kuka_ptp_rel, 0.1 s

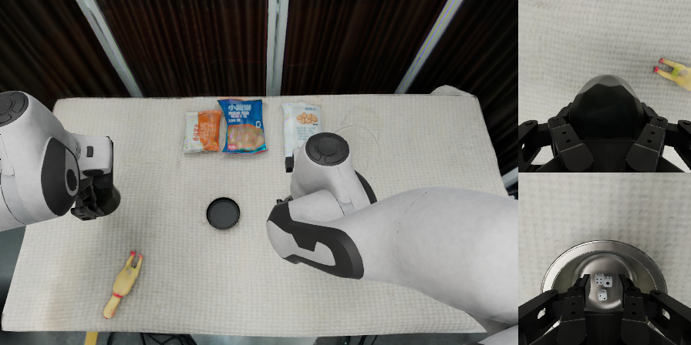R joints 11 25 10 -130 -8 153 -27, 489 -51 34, -2 0 -100, 18 -98 0, 33. L joints -27 4 44 -142 -5 144 51, 449 395 138, -1 0 -100, -97 -26 1, 67. Camera 216 33 883, 40 3 -92, 11 -99 1

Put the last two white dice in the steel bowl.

R: PTP_REL {A1 -0.15, A2 -0.79, A3 0.23, A4 -0.15, A5 0.28, A6 -0.59, A7 -0.19}
R: GRIP(32.7)
L: GRIP(53.0)
